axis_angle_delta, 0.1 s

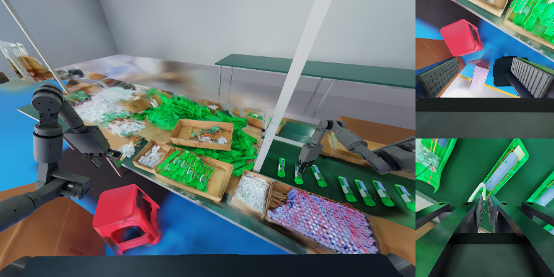R 576 -580 44, -13 -4 -99, 24 -97 0, 9. L 432 416 295, 2 -2 -100, -3 -100 2, 81. Base. Camera 56 0 774, 75 0 -66, -1 -100 -1

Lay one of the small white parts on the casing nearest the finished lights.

right position: 0.0 -0.2 -0.1; rotation: -0.97 -0.07 -0.24 0.2; gripper: 0.9
left position: 0.0 0.0 0.0; rotation: 0.11 -0.23 0.97 0.1
base: 0.0 0.0 0.0
